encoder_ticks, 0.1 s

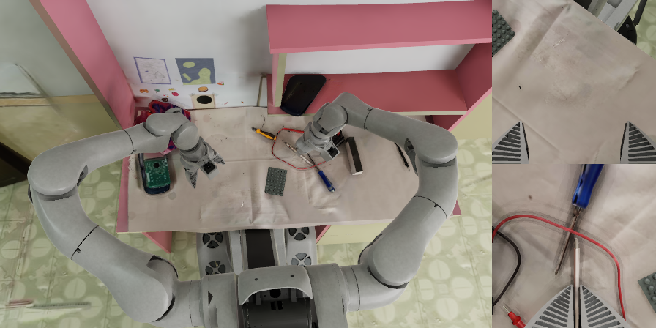R joints 7 -49 -112 -95 -82 56 8, 528 -189 20, 17 13 -98, -65 76 -1, 5. L joints -34 50 136 -115 -11 -1 -56, 438 154 109, 0 -10 -99, -57 82 -9, 119. Camera -42 41 1258, 40 -2 -92, -9 -100 -2
2130,1492,772,969,1113,2687,2144,5,1666,2613,3601,742,1928,2036,1409,119

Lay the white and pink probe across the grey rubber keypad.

2150,1485,779,958,1129,2704,2147,0,1666,2613,3601,742,1928,2036,1409,119
